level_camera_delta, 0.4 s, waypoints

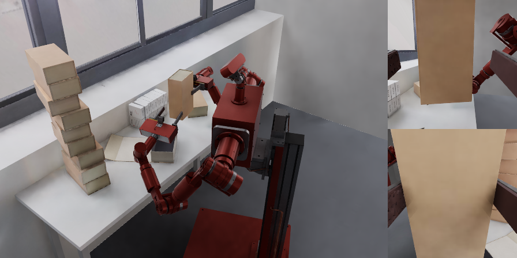R -42 942 1725, -44 -6 -90, -90 1 44, 74. L -107 986 1590, 44 -26 86, 89 -1 -46, 94. Base. Head -12 41. Camera 1293, 0 56 83, 100 0 0

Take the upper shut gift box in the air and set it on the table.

R500500500500500500458 L524460554501504500500 B500500500
